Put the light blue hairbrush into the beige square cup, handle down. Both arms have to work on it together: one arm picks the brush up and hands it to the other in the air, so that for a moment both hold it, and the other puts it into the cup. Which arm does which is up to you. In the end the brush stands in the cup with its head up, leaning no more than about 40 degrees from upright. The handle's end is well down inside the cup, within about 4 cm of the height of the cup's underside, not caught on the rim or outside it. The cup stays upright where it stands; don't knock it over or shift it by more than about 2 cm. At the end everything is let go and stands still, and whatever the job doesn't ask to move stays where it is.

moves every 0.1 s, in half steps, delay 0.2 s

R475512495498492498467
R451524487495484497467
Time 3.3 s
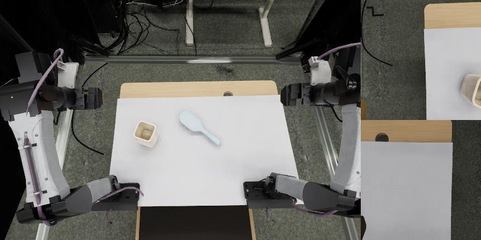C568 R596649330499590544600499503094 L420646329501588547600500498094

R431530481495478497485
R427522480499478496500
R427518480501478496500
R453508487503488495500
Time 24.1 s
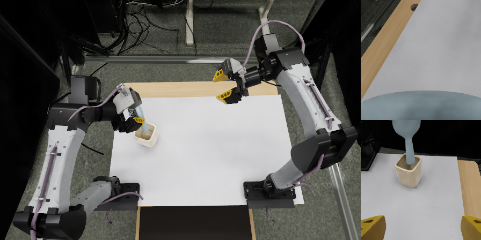C568 R528650337411544492491500600060 L466660322568567530539501408070

L514574499487494515490
L510570500485494515490
L508564500489494514490
L508560498488494512490
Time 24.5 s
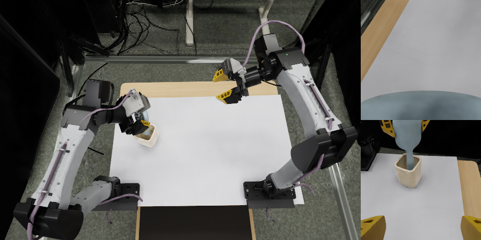C568 R528650337411544492491500600060 L468668323563572528540501408070

L507554497490496510490
L506546497492496510490
L505538495491496508490
L505532495493496505490
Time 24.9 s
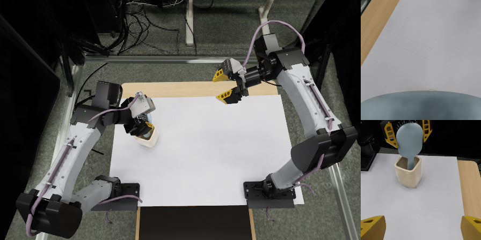C568 R528650337411544492491500600060 L469675324559576527540501409070

L505532495493496505490
L505534495493498505490
L507534493493498505490
L505532493493498505490
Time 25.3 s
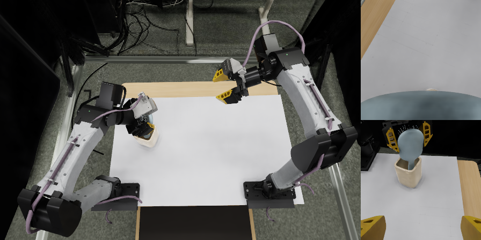C568 R528650337411545492491500600060 L470678324556578526541501409070

L505524493495498505490
L503520493494498503490
L503516493
L503516493
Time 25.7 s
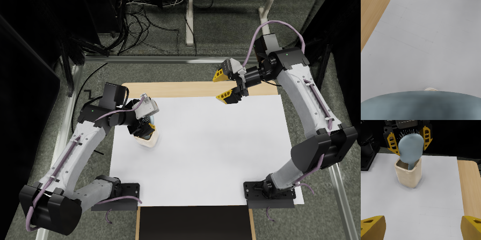C568 R528650337411545492491500600060 L470680325555580526541501409070

L503516493
L503516493
L503512493
L501508496
hold
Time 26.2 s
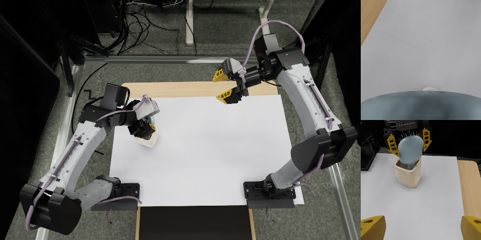C568 R528650337411545492491500600060 L471682324554580525541500409070

hold
hold
L500500500500500500525
L500500500500500500525
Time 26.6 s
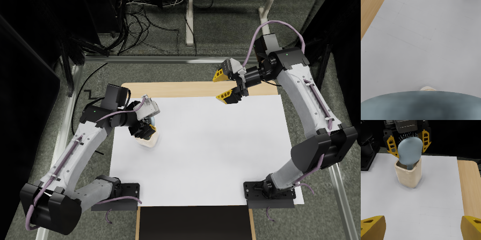C568 R528650337411545492491500600060 L471683324554581524542499409070

L500500500500500500520
hold
hold
hold
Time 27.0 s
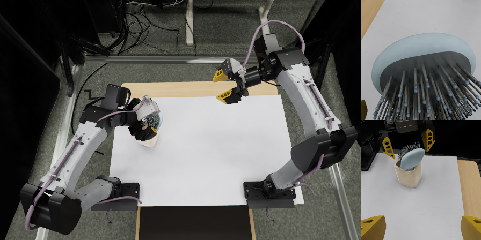C568 R528650337411545492491500600060 L471683324554580524542499409093

L486480492
L473460487
L453424480
L445384488513502495500
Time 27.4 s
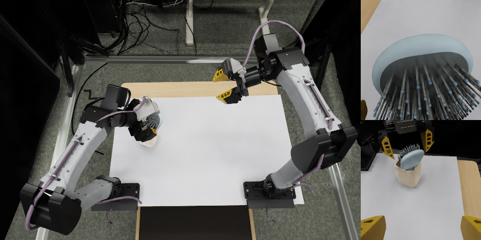C568 R528650337411545492491500600060 L470683322553582521542496409093

L447374490521506494500
L451382489521510494500
L473420495517510495500
L491450504517512495500
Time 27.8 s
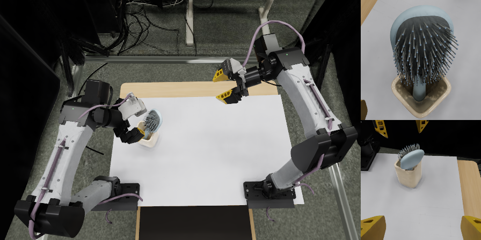C568 R528650337411545492491500600060 L460671317551583520546493411093

L502472502511510496500
L502478502509506496500
L500478502507504497500
L500478502507502497500
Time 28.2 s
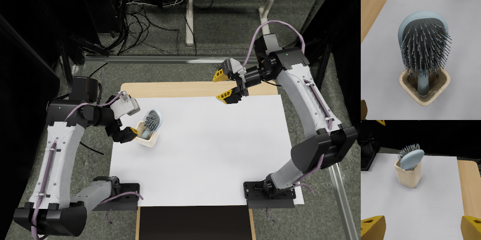C568 R528650337411545492491500600060 L457665317553582522543497410093

L500480502506502497500
L502488500
L500494500
hold
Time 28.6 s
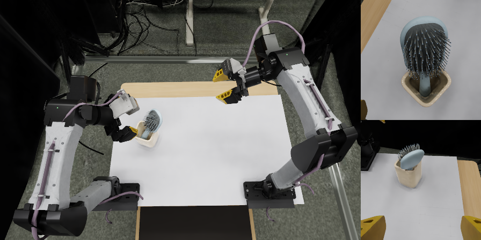C568 R528650337411545492491500600060 L457663317554581523542499409093

hold
hold
hold
hold
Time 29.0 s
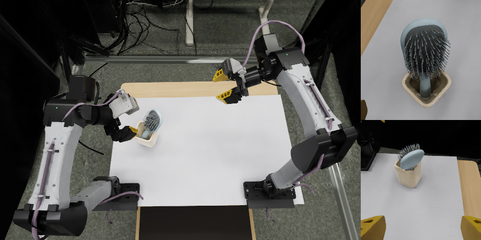C568 R528650337411545492491500600060 L457663317554581523541499409093

hold
hold
hold
hold
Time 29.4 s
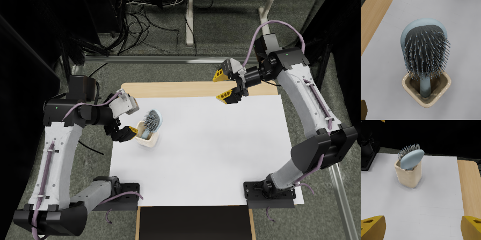C568 R528650337411545492491500600060 L457663317554581524541499409093

hold
hold
hold
hold
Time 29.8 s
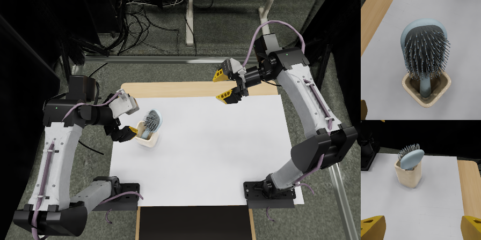C568 R528650337411545492491500600060 L457663317554581524541499409093

hold
hold
hold
hold
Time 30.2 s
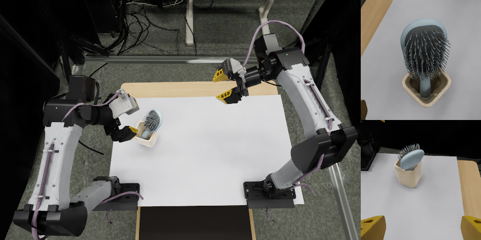C568 R528650337411545492491500600060 L457663317554581524541499409093

done
